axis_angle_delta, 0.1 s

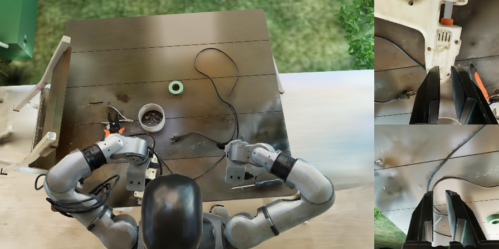R 236 -154 98, 24 -3 -97, 14 99 0, 13. L 198 117 89, -6 3 -100, 13 99 3, 13. Camera 33 -22 976, 31 1 -95, -2 -100 -1

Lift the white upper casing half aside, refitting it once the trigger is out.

right position: 0.0 0.0 0.0; gripper: 1.2
left position: -1.0 0.0 -0.4; rotation: 0.02 0.54 -0.84 2.7; gripper: 1.2
